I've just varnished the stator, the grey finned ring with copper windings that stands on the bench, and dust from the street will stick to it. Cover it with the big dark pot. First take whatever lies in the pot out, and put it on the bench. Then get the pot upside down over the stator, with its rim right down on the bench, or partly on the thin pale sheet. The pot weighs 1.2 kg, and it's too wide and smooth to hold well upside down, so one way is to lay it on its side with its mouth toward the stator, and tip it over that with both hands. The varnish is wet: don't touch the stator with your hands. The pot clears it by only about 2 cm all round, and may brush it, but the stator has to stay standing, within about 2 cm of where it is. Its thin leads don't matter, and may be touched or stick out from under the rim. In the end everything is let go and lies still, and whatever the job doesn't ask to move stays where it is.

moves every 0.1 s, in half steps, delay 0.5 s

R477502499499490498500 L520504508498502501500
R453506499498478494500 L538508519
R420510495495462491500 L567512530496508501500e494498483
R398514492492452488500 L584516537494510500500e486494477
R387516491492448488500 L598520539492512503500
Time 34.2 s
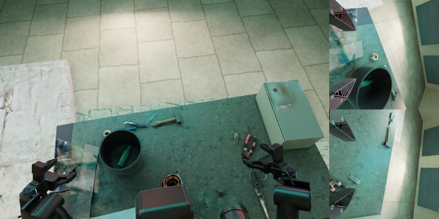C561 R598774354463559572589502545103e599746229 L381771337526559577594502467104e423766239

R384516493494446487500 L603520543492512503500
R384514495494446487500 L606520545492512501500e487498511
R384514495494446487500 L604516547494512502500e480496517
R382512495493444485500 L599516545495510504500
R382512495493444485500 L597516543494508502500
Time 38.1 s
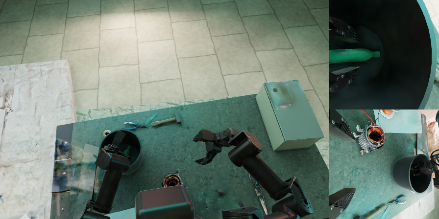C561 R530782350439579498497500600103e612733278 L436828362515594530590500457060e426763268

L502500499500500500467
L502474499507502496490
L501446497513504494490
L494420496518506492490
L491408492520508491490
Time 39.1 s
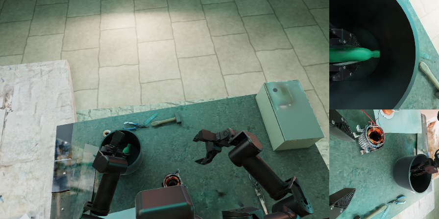C561 R530782350439579498497500600103e612733278 L437814363522590539588499453034e421763264

L485424494511516496490
L493458498508508497490
L492484503
hold
hold
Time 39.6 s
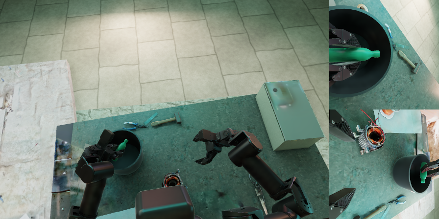C561 R530782350439579498497500600103e612733278 L436791360537582544578498438034e412762259

L495498485501506502490
L489498468499510503490
L480500433497518505490
L472500410496524506490
L463504384494530508490e439466400
L458504369492534509490e438452384
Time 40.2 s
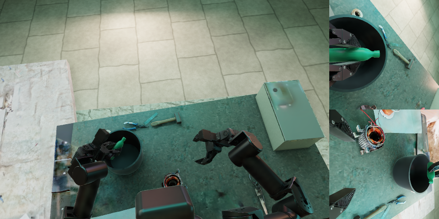C561 R530782350439579498497500600103e612733278 L435783358541580545574500433034e407759255

L452508362492536513490
L455512361491534511490
L462546376489526512490
L466578393490518514490e489442398
L477608419488508515490e489448424
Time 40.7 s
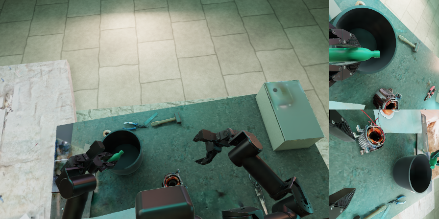C561 R530782350439579498497500600103e612733278 L429782336547582532556501417033e399755238

L478622436487502517490
L492626444488500515490
L493622448490500514490
L496608457492502509490
L500592468494502506490
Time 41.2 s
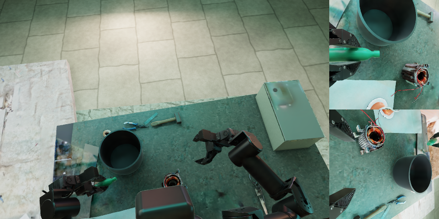C561 R530782350439579498497500600103e612733278 L422792312543588519537502407033e395745216

L499570484
L502554493
L501526502
L501508502
hold
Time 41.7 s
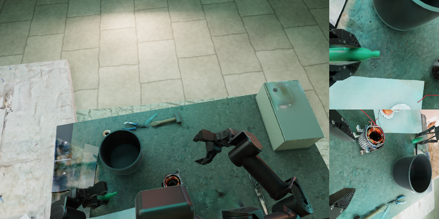C561 R530782350439579498497500600103e612733278 L418822301531594512537500407033e396742209

hold
hold
R487508504 L501500502500500500522
R472516510499496503500 L500500500500500500522
R444530515499494504500 L500474500500500500519
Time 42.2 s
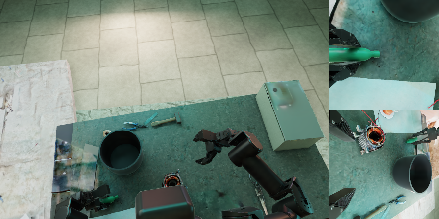C561 R530782350439579498497500600103e611734278 L418829300531594511537499407033e397743210

R427538520499494504500 L499448498500500500508
R401548525500492506500 L492424522503502495507
R388556531501490508500 L487416542503504491506
R380560532499488509500 L466446594509506484517
R382560533498490507500 L457480629513508475514
R383560535498490507500 L445500643512508473522
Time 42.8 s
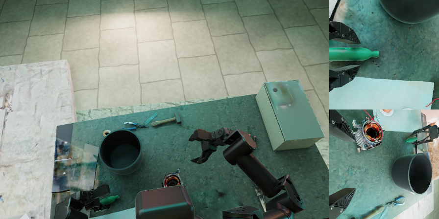C561 R521788353438578496495501600103e604739283 L418824300531594511537499407053e396743211

R382560533498490507500 L447500649512510473516
R387560534500492506500 L449498650512510473523
R388558531500492506500 L450496652511508471516
R403554520499494504500 L473502638511506475518
R415548512499496503500 L496510626509506478512
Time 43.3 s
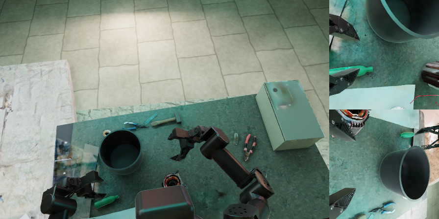C561 R495802360434574491487501599103e584747294 L414815317547587513531498405070e391745224

R435542503 L527516586506504487507
R446534495 L545520552504500494500e531494566
R472520497e473484513 L535512524
R491506499e495490510 L513506502
R508502504
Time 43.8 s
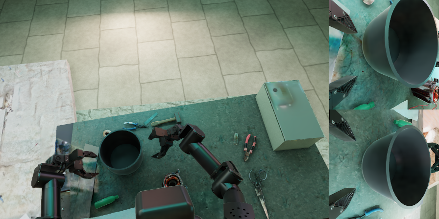C561 R467818367431571485480500598103e557747305 L405819349568572514521499402100e391747262

R505502503
hold
hold
hold
hold
